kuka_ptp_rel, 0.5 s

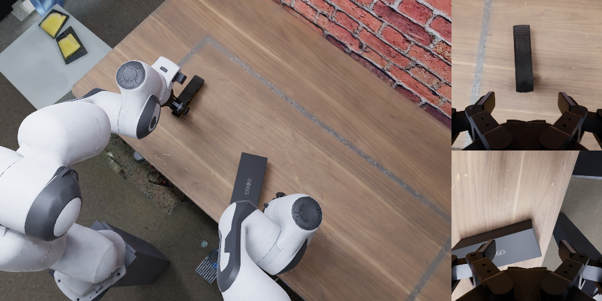R joints 17 -8 7 -153 23 145 41, 374 -57 147, -4 20 -98, -99 -16 1, 85. L joints 19 -2 -4 -152 -11 166 -25, 469 375 144, 27 2 -96, 9 -100 0, 85. Camera 184 -79 1325, 22 19 -96, 65 -76 0

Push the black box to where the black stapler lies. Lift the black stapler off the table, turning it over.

R: PTP_REL {A1 1.25, A2 11.90, A3 -1.52, A4 2.10, A5 23.45, A6 6.84, A7 -23.15}
L: PTP_REL {A1 -0.83, A2 12.22, A3 0.80, A4 8.33, A5 4.00, A6 3.77, A7 -6.03}
